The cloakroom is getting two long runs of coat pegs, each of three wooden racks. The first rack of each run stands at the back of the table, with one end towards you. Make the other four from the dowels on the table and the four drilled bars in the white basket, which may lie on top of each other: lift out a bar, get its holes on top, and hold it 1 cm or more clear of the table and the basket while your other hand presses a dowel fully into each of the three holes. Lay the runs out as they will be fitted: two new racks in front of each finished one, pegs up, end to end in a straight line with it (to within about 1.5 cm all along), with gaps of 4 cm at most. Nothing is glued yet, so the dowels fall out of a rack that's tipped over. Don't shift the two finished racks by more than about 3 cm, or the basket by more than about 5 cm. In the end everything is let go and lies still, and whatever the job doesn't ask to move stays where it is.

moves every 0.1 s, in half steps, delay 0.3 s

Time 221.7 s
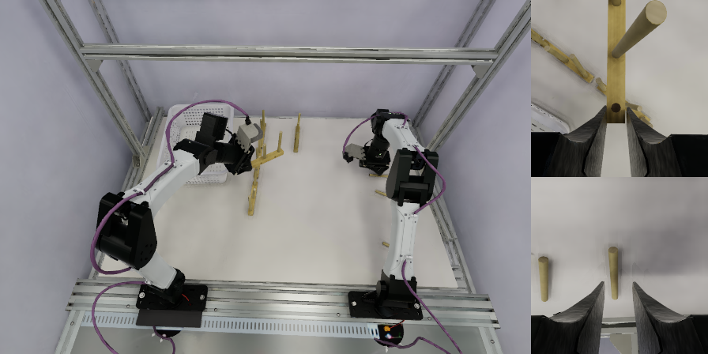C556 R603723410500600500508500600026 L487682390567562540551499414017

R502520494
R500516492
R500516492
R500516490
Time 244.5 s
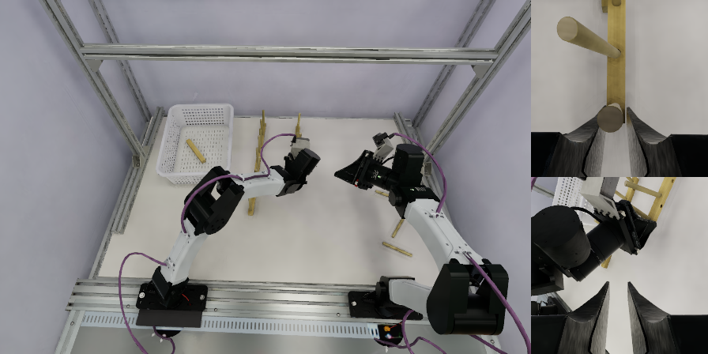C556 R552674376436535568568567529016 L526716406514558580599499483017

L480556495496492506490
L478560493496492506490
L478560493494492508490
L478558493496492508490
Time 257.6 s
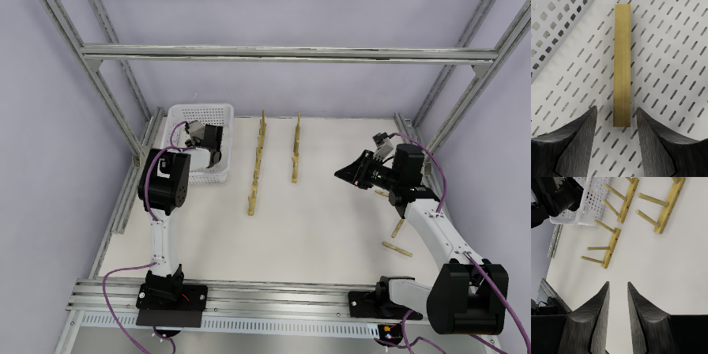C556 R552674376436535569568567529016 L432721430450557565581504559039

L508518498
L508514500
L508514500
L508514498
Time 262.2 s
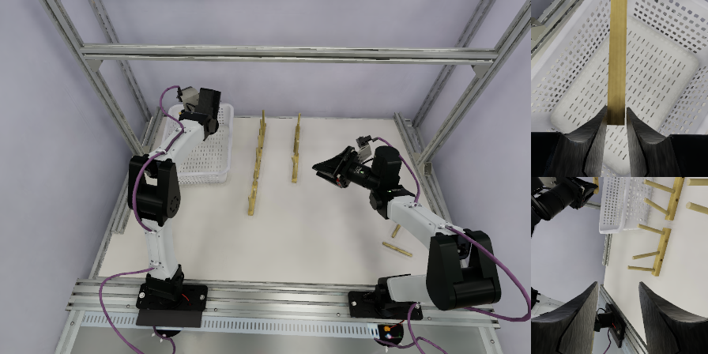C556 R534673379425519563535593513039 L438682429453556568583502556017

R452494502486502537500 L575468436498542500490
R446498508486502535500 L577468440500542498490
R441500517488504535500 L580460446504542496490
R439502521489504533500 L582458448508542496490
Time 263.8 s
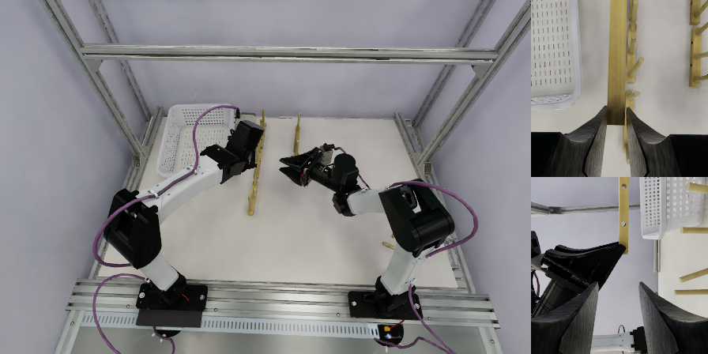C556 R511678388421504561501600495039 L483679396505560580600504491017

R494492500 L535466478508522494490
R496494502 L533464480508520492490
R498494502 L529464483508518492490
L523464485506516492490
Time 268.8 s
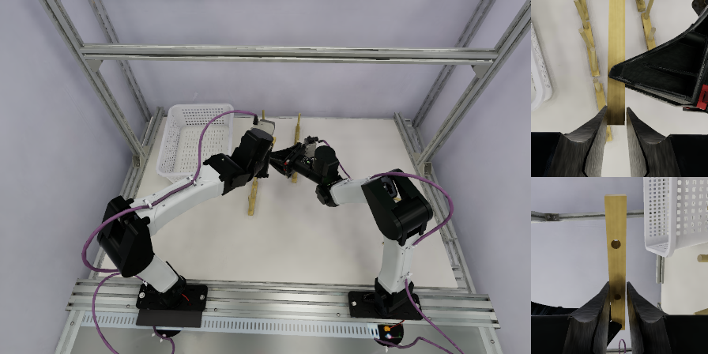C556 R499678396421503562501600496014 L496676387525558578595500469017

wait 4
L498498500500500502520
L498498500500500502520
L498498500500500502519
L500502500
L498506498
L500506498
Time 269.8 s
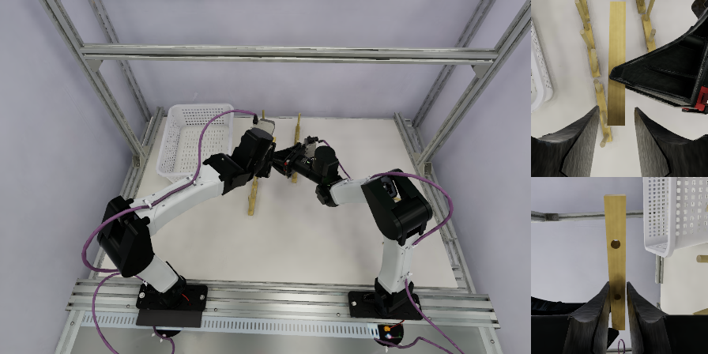C556 R499678396421503562502600497014 L496675388525557578595500470036

L498506498
L497500488
L493494480
R500498500510500494490 L482482461500506500500
R500498500519500485490 L471468445502512500500
R500498500546500464490 L460468448504528498500
R500496500570500445490 L452484456504542498500
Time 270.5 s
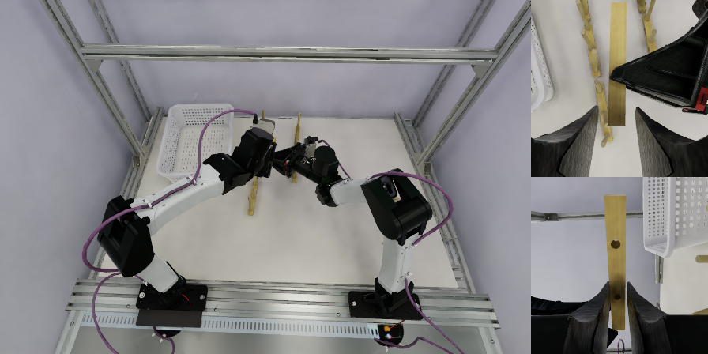C556 R499678396421503562502600497014 L495675387524558578595501470036

R500490500599498425490 L453510474502554500500
R502482498618498410490 L457528490500558500500
R504470498634496402490 L472526491502566498500
R506464500636496402490 L485518487506568494500
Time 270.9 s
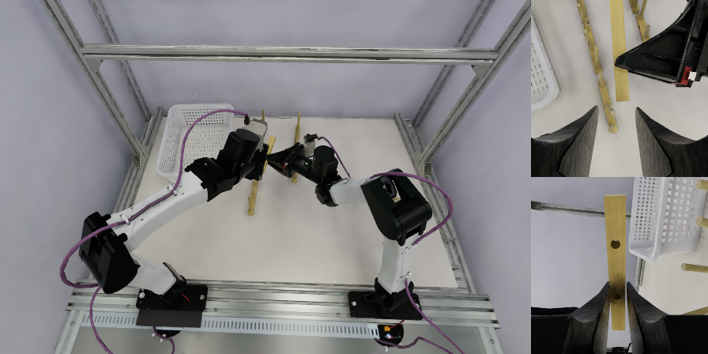C556 R498682396421506562522596519014 L488669382534555577592500460036

R508466504607498425490 L501506482508558492500
R510474508597500429490 L505500480510554492500
R512480507587502436490 L507498480510552492500
R512478505583502440490 L501502482508548492500
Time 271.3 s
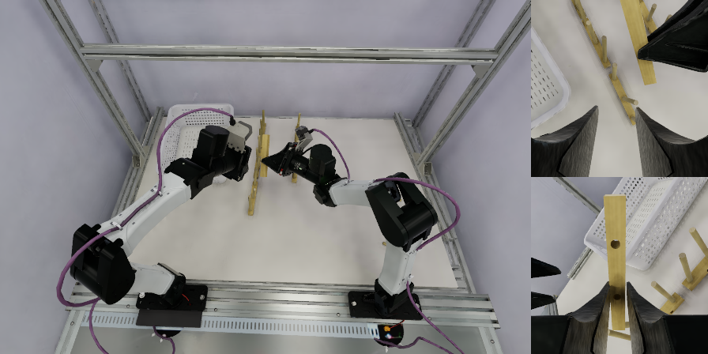C556 R497680395420505560553554566014 L480674385548557567581499442036

R510472502572500451490 L497504482506538492500
R512472499576500446490 L503506480506538494500
R514476499585500440490 L503510478504536494500
R514480497587500436490 L499514480502534494500
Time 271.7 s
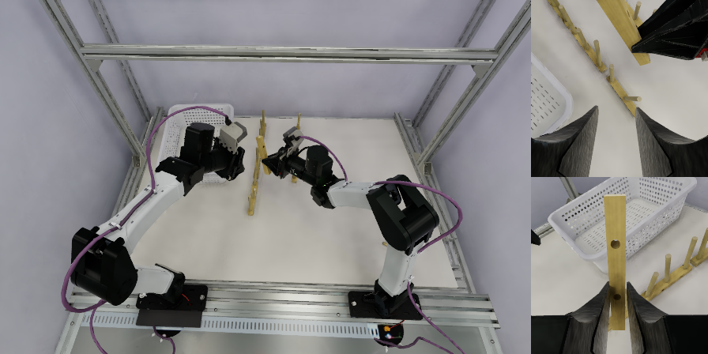C556 R497681396421505561561516578014 L479673385559554560572499430036

R514484495601500423490 L499516482500530494500
R516486493614500415490 L503520480498528496500
R516482495626500406490 L507522478496524496500
R516478495634498404490 L509520478496518496500
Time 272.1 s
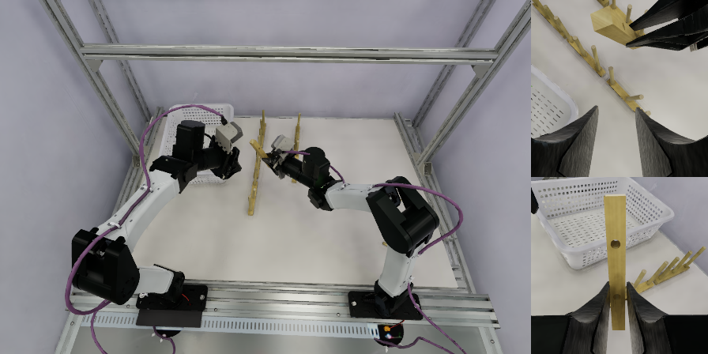C556 R497680397421505561555464575014 L477672385567550555563501422036

R516478499622500412490 L507518478494514496500
R516484499608500421490 L507518480494512496500
R512496499581502440490 L505518480494510496500
R510506496558502455490 L503518482492508498500
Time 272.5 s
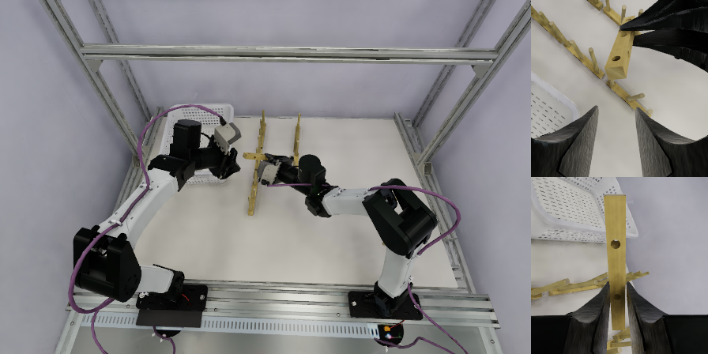C556 R497679396420505560530416546014 L477673385570550552559502419036

R508512494535500472490 L501516484494506498500
R508514492519500483490 L502506492
R508514494510500492490 L500504496
R508518494504500494490
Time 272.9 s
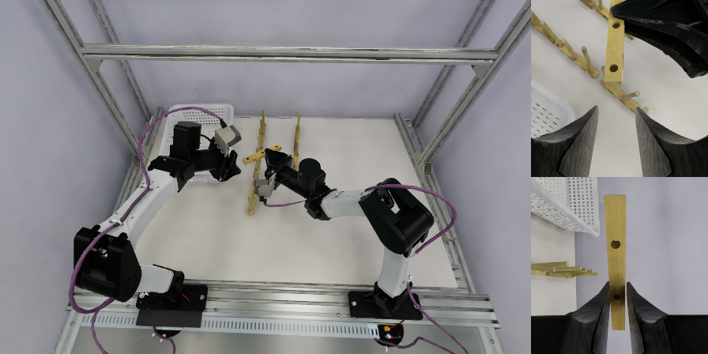C556 R498676397421503561502400506014 L478674383573550548555500417036

R508520494
R506522492
R506520494
R504512498
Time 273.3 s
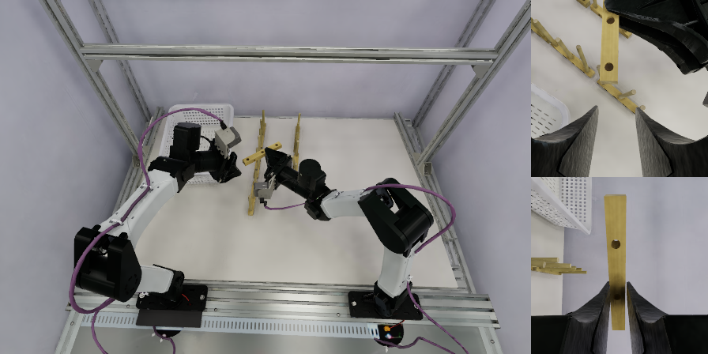C556 R498675397421502561499400501014 L478675383573550546554499416036

R502504500
hold
hold
hold
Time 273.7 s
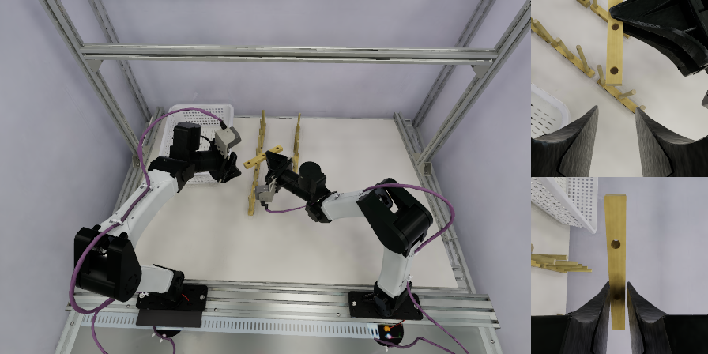C556 R498678396421504561497400502014 L478675383573550546554499416036

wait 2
L508502508
L519504515
L527506523502500498500
L531506529
L534496532506498496500
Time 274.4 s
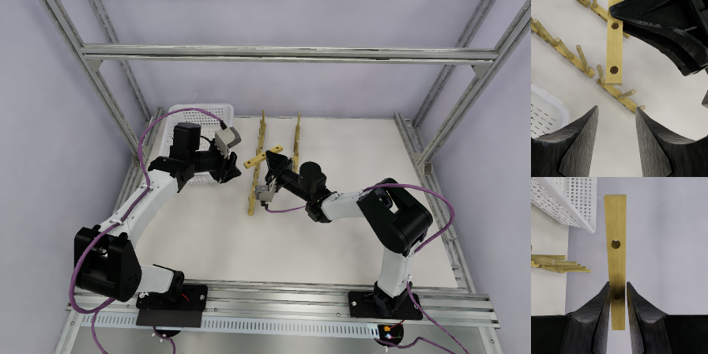C556 R498678396421503561497400502014 L478675383573550546554498416036

L531488531508498494500
L525482527510496494500
L523480527510496494500
L525480527508496494500
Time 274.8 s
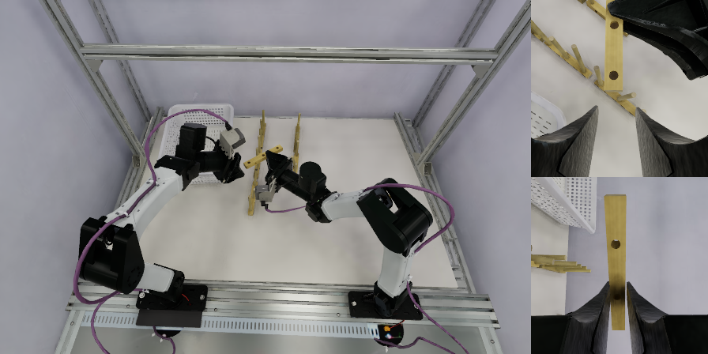C556 R498678396421503561497400502014 L481679384574551544553497415036

L527486527508498496500
L527488529506498496500
L523482525508496496500
L519474523508496496500
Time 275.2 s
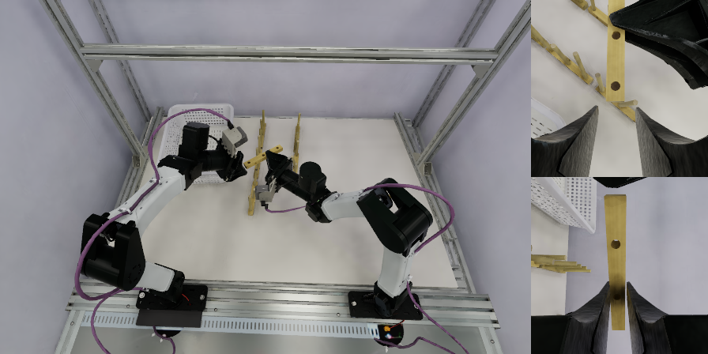C556 R498678396421503561497400502014 L482679386574550545553497415036

L517470521510496494500
L515470519510498496500
L515470519510498496500
L515472519508498496500
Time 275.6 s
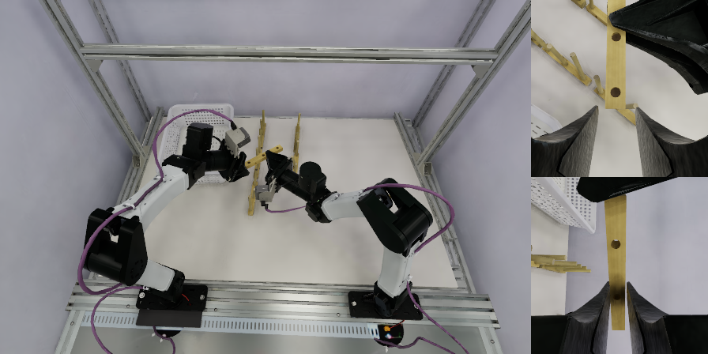C556 R498678396421503561497400502014 L484681387574551545553496416036

L513474517508498496500
L509482514506498496500
L504492506
hold
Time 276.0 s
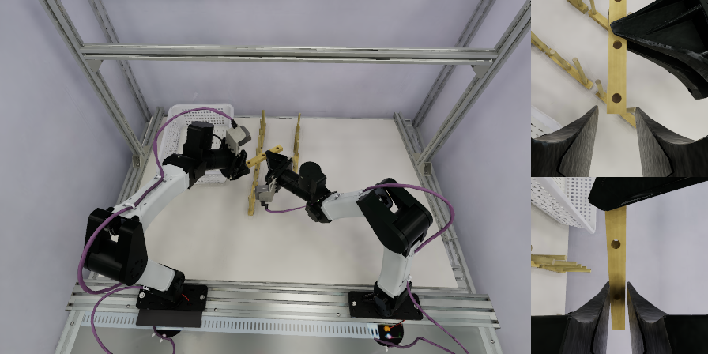C556 R498678396421503561497400502014 L485678389574548546554498416036

hold
hold
hold
hold
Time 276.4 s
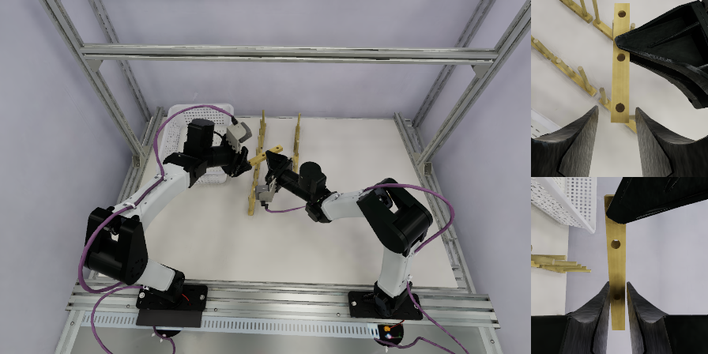C556 R498678396421503561497400502014 L486677389575547548554499416036

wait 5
L498502498500500500464
L498502498500500502464
L498502498500500502476
L494502502500498502484
L494502502500498502484
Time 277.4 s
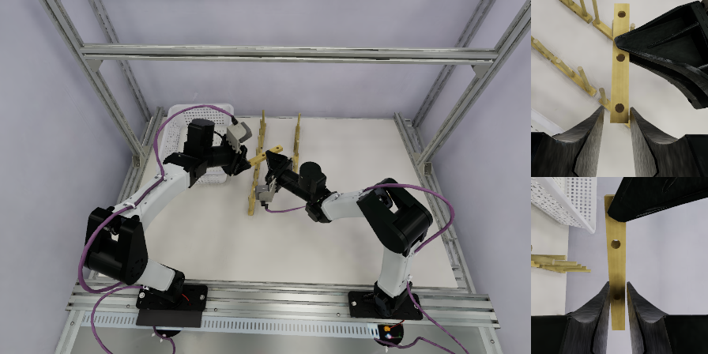C556 R498678396421503562497400502015 L486677389575546547554498416021

L494502502500498502484
L496502502
L496502502
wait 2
R500500500498500500516
R500500500498500500516
R500500500498500500515
L504500496
R500494500 L504498496
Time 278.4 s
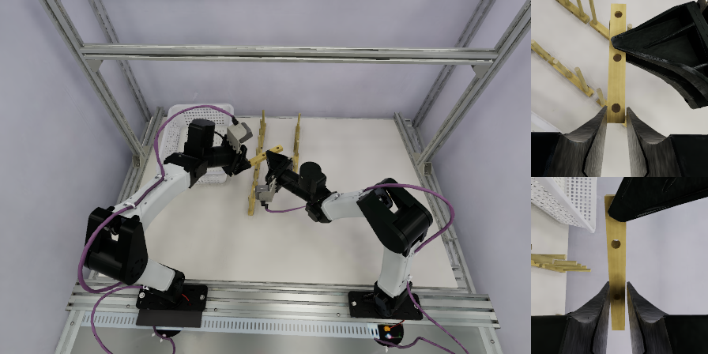C556 R498678396421504562497400502028 L486677389574547548555499416017

R500494500 L506498496
R500494500 L504498498
R500494500 L504498498
R500494500 L504498498
R512494491 L504498498
R523494481 L504498498
R548496466498502502500 L504498498
R568486457498504502500 L504498498
R576482458496506502500 L502494502
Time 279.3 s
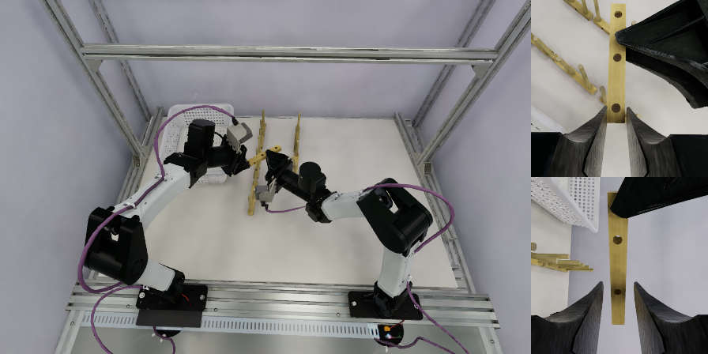C556 R499680396421506562496400504029 L486677389574548548555499416017

R581486472486512501500 L500492504
R581498482476516497500 L500492504
R562510489474514497500 L500492502
R570526495466518494500 L502492502
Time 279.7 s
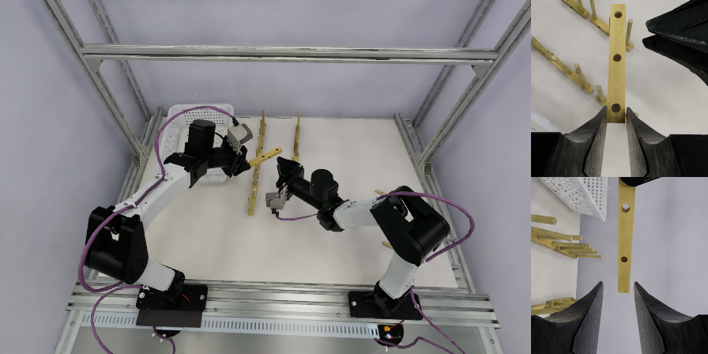C556 R510679390424508565496400507029 L486678389574548546554497416017

R576542495457522490500 L500494502
R592554496451526486500 L504502504
R602550493449530486500 L506510506504498500490
R602550493447530488500 L508518506
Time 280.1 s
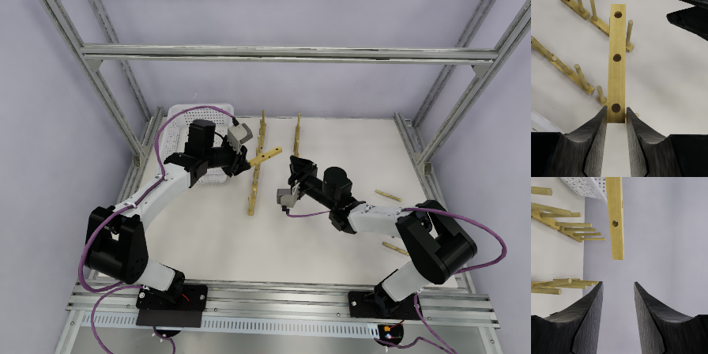C556 R520679389429516569496402519029 L486678389574548547554498416017

R600552493445530488500 L506526506
R596542496447530488500 L504532500
R594530496449528488500 L500538496494496504490
R594528494450528490500 L496542494492496504490
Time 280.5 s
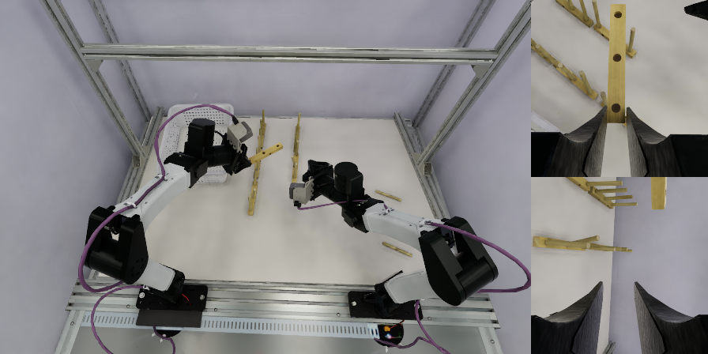C556 R536685388442537573495409542029 L487675391575544549554501416017

R596528490450528490500 L494542494490494504490
R593530486450528490500 L494542494490494504490
R591534484450526490500 L494540494490494504490
R561530485460518492500 L496536494490496504490
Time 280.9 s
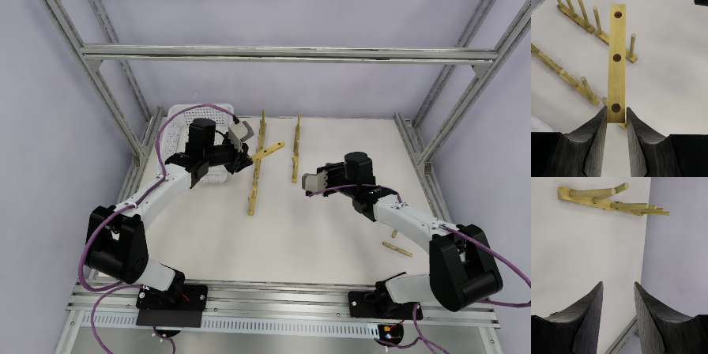C556 R551689389456556570499421562029 L488675391576543549553502415017

R563538485458518492500 L498524496492498502490
R565544483456518492500 L498508498
R553530488466516494500
R564530491464518494500
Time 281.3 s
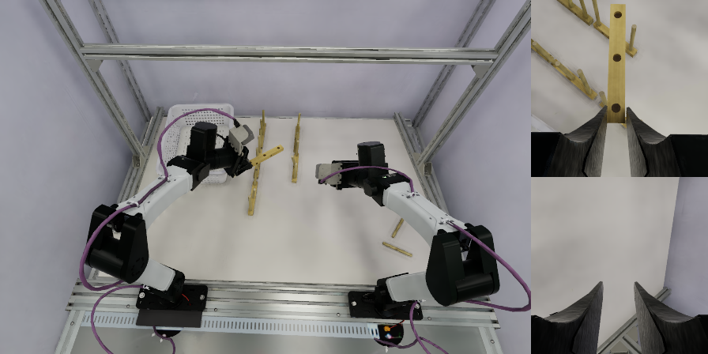C556 R562691389466568565505432574029 L487679390575546549555500416017

R567532487462520492500
R554526492468514493500
R566532491464518492500
R567536485460520492500
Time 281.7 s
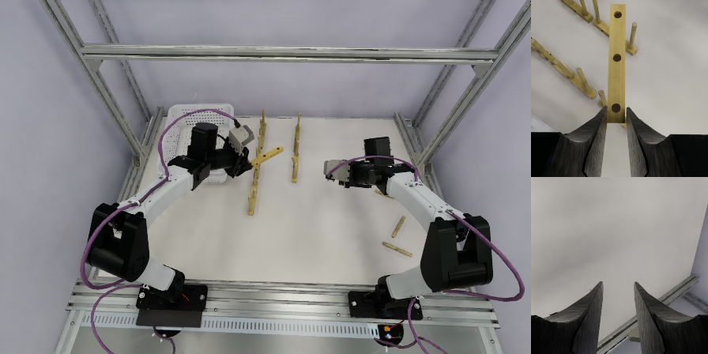C556 R572696388475580554511447584029 L487680390574546549555499416017

R553528488468516493500
R563534487464518494500
R569538481460520492500
R557528487466516494500
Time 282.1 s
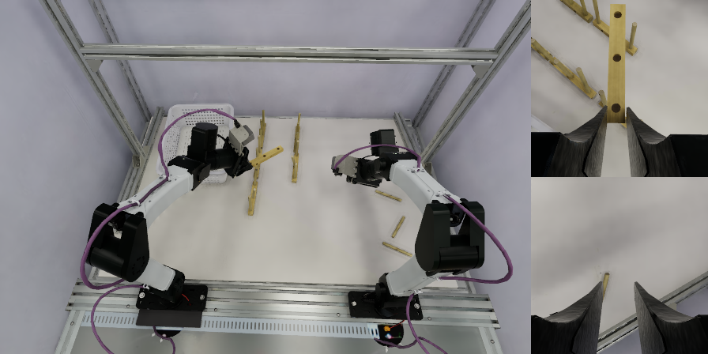C556 R582701389483589543518460590029 L487680390574546549555499416017

R565534487464518494500
R567536477460518494500
R555528481466516494500
R557530481466516494500
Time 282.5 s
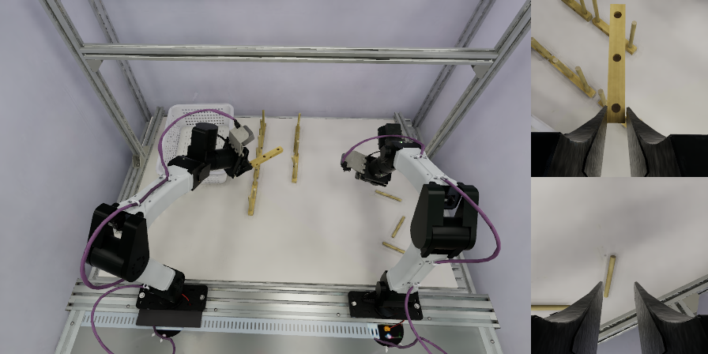C556 R592706388490594531526472592029 L487680390574547548555499417017

R549526476466514494500
R547522480468514495500
R537518482472512497500
R533518476474510497500
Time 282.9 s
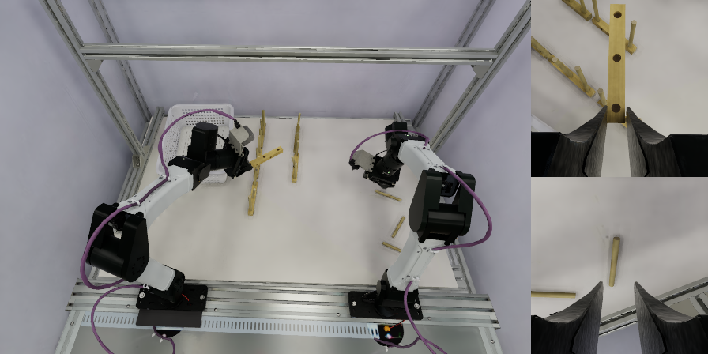C556 R600710388494598520533483593029 L487681390574547548555499417017

R525514477476508497500
R521512479478506499500
R519512481480506499500
R519510481480506499500
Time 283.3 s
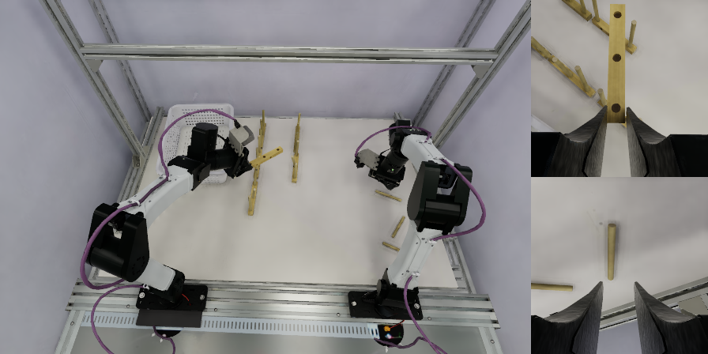C556 R606713388498599511538491592029 L487681390574547548555499417017

R513508481484504501500
R513506483484504501500
R513508481484504501500
R511506483484504501500
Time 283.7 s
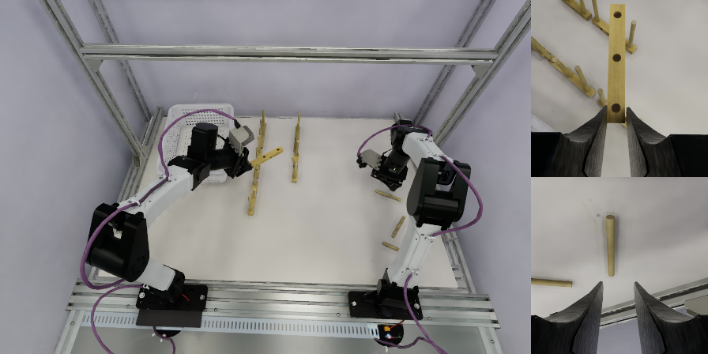C556 R609714388499600507541494591029 L487681390574547548555499416017

R507506484486502501500
R503504482488502501500
R501502484488500501500
R501502484490500502500
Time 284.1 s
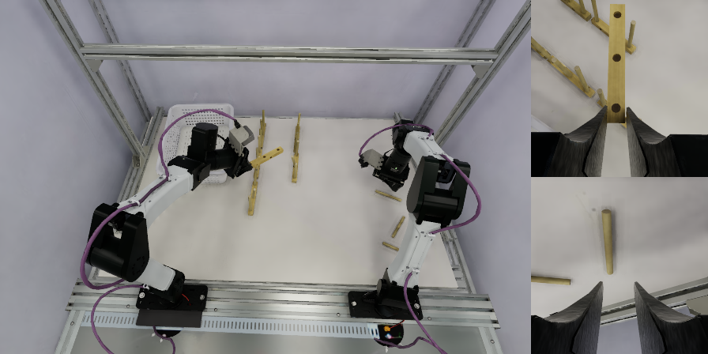C556 R611715388500600504543496590030 L487681390574547548555499416017

R499502484490500502500
R499502486490500502500
R500502490492500502500
R500502494
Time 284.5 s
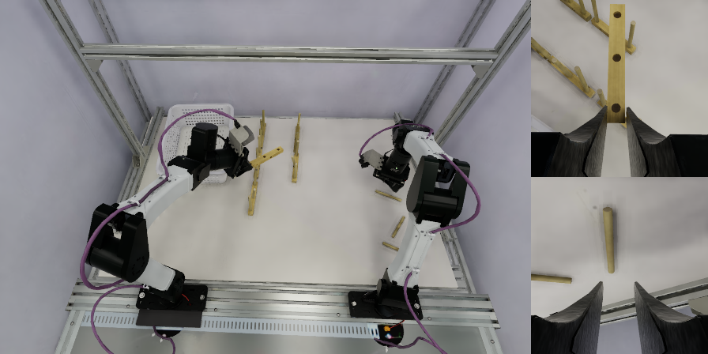C556 R611715387500600502543498590030 L487680390574546548555499416017

hold
hold
hold
hold
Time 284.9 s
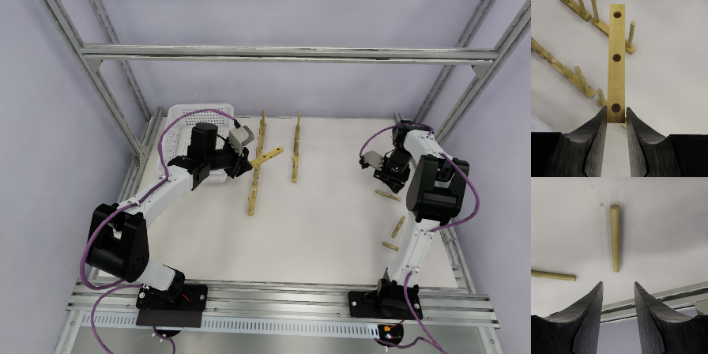C556 R611715386499600498543502590030 L487680390574546548555499416017

hold
R498514502
R498528502
R498540502
R498550498
R498554496
R498546498
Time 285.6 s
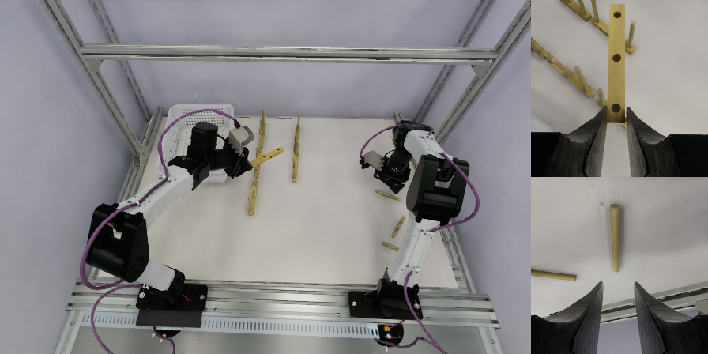C556 R611716386499600499543501590030 L487680390574546548555499416017

R500538500
R500534500
R500534498
R498534496
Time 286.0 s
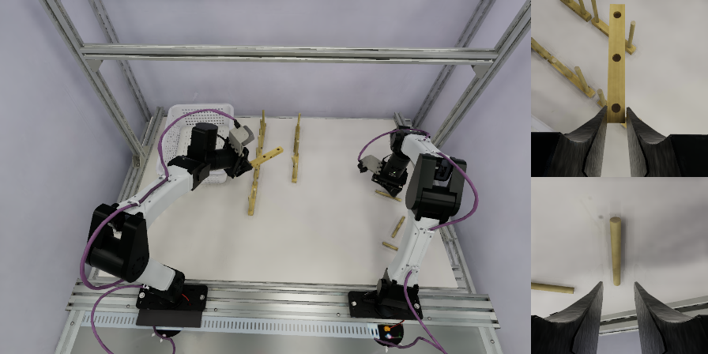C556 R611721386499600498543502590030 L487680390574546548555499416017

R498534494
R498528494
R498522494
R498518496
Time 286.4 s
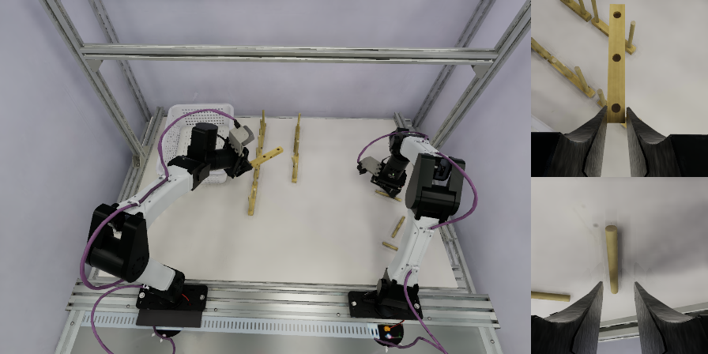C556 R611724386499600499544501590030 L487680390574546548555499416017

R498516494
R498516492
R498514492
R498508496
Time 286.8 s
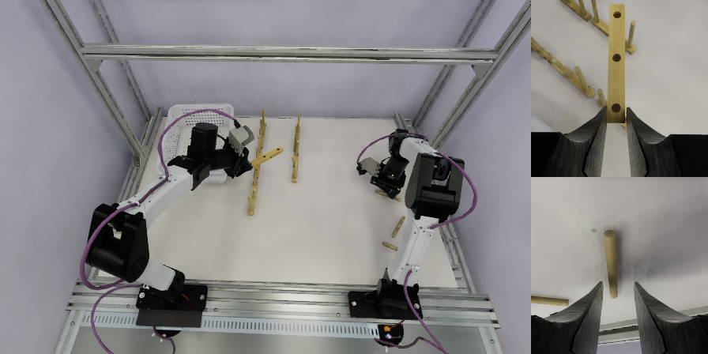C556 R611725386500600500544501590030 L487680390574546548555499416017

hold
hold
hold
R500500502502500500471
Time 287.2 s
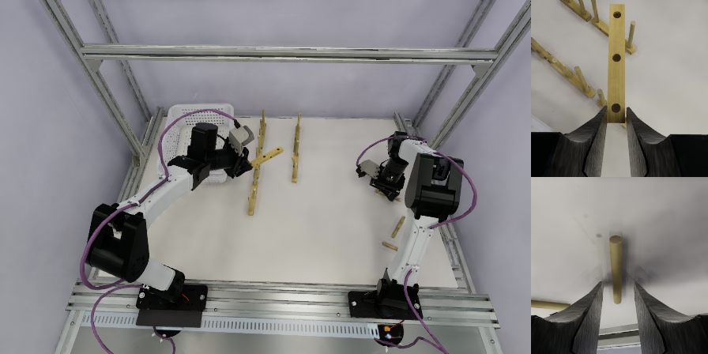C556 R611727385499600498544502590030 L487680390574546548555499416017

R500500502502500500471
R500500500500500500481
R498500496500500500493
R498500496500500500493
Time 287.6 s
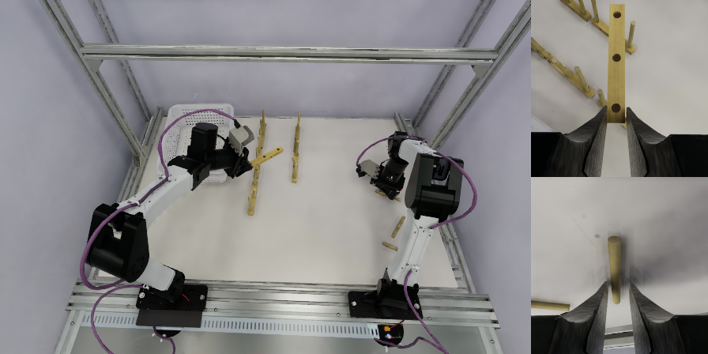C556 R611727386500600499544501590008 L487680390574546548555499416017

R498500496500500500493
R498500496
R498500496
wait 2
R498484496
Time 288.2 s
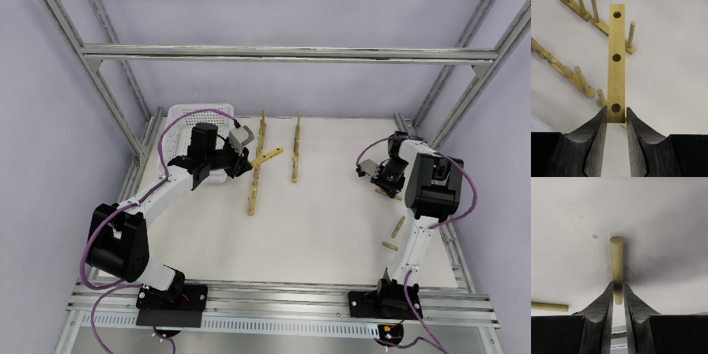C556 R611727386500600500544501590008 L487680390574546548555499416017

R498468496
R494432496498502506493
R488394497500504510493
R472370509509506524493
R459356520522512535493
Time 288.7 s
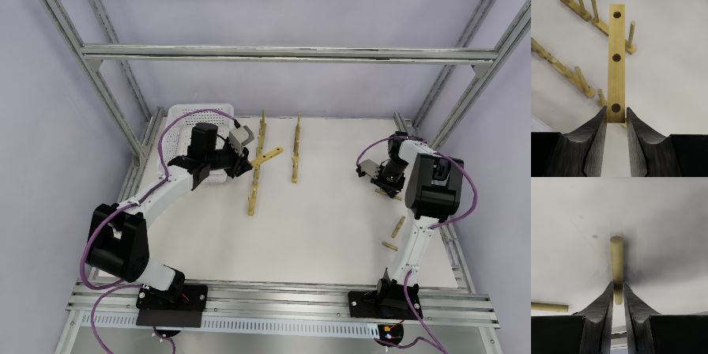C556 R611727384499600498544502590008 L487680390574546548555499416017

R447360514524516545493
R438372509522518551493
R432382509523516555493
R428386511523516557493
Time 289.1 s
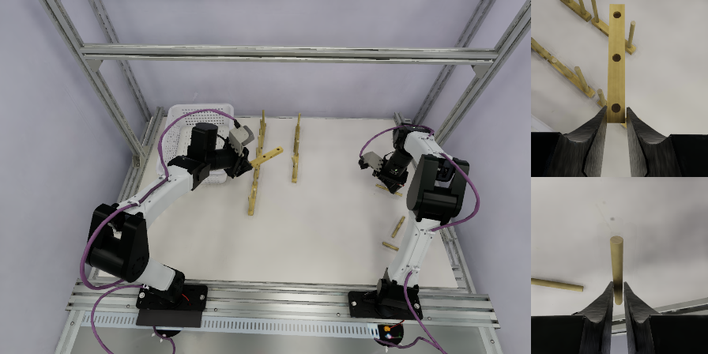C556 R607713385487599501546505589008 L487680390574546548555499416017

R428382511525516559493
R429376515527518559493
R427372517529518559493
R425370517529518559493
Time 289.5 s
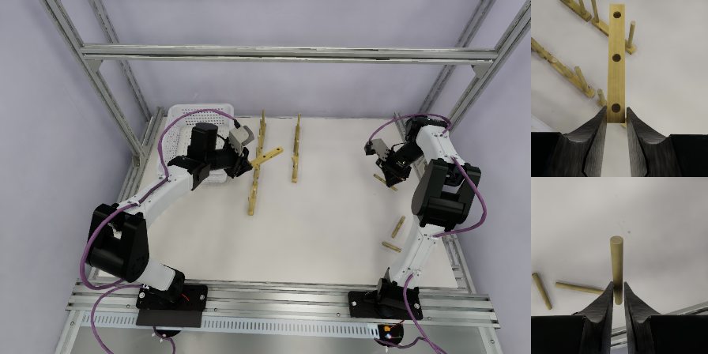C556 R599703385463593508551513585008 L487680390574546548555499416017

R421370518529518559493
R419370518529518561493
R409372516529518561493
R401378515529518563493
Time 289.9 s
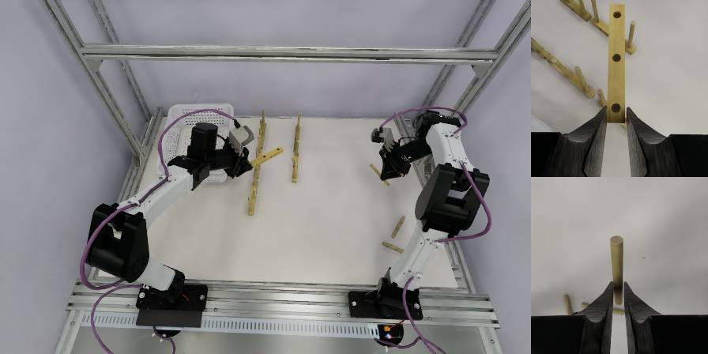C556 R590692385443580519554519582008 L487680390574546548555499416017

R395394515527516557493
R393402521526512553493
R393408525528510547493
R393414527528508543493
